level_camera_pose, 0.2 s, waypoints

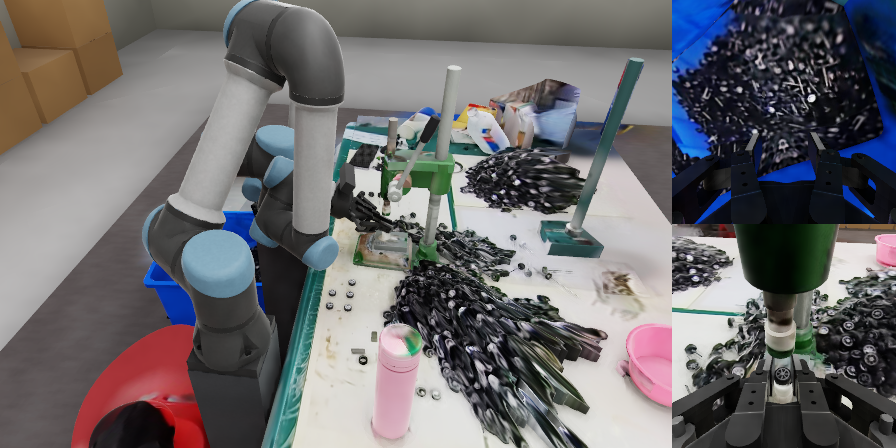R 118 661 898, 86 50 0, 1 0 -100, 15. L -237 1018 1363, 0 100 1, 90 0 -44, 43. Camera 751, 0 59 81, 100 0 0
R529665474586550500501500400015 L441754591500600501590500456043

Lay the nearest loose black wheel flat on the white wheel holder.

R529665474586550500501500400032
